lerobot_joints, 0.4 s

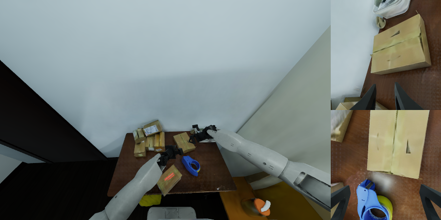R joints -35 -50 60 91 -81 -53 -9, 569 -182 206, 20 38 -90, 43 -86 -27, 89. L joints 3 25 -41 -97 -30 17 17, 516 -23 179, 66 -54 -52, -72 -27 -64, 22. Torso joints -100. Base. Camera 156 61 932, 74 0 -67, 0 -100 0
{"right_j1.pos": -34.9, "right_j2.pos": -49.5, "right_j3.pos": 59.9, "right_j4.pos": 91.3, "right_j5.pos": -81.4, "right_j6.pos": -52.9, "right_j7.pos": -9.4, "right_grip.pos": 99, "left_j1.pos": 2.8, "left_j2.pos": 25.1, "left_j3.pos": -41.2, "left_j4.pos": -96.9, "left_j5.pos": -29.9, "left_j6.pos": 16.6, "left_j7.pos": 17.0, "left_grip.pos": 25, "t1.pos": -100.0, "forward.pos": 0.0, "left.pos": 0.0, "turn_left.pos": 0.0}

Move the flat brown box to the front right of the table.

{"right_j1.pos": -34.9, "right_j2.pos": -49.5, "right_j3.pos": 59.9, "right_j4.pos": 91.3, "right_j5.pos": -81.4, "right_j6.pos": -53.0, "right_j7.pos": -9.4, "right_grip.pos": 99, "left_j1.pos": 2.7, "left_j2.pos": 25.1, "left_j3.pos": -41.2, "left_j4.pos": -96.9, "left_j5.pos": -29.9, "left_j6.pos": 16.6, "left_j7.pos": 17.0, "left_grip.pos": 26, "t1.pos": -100.0, "forward.pos": 19.6, "left.pos": 1.6, "turn_left.pos": -0.2}
